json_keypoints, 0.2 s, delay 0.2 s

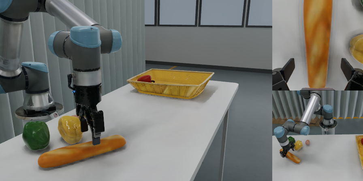R 692 17 52, -3 1 -100, -100 0 3, 89. Camera 1364 -224 393, -83 49 -27, 51 86 0
{"arm": {"points": [696.3, 16.0, 172.3, 746.7, 16.9, 50.6, 638.0, 16.4, 54.2]}}

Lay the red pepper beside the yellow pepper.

{"arm": {"points": [695.2, 25.3, 173.8, 745.8, 27.6, 52.2, 637.2, 24.3, 55.6]}}
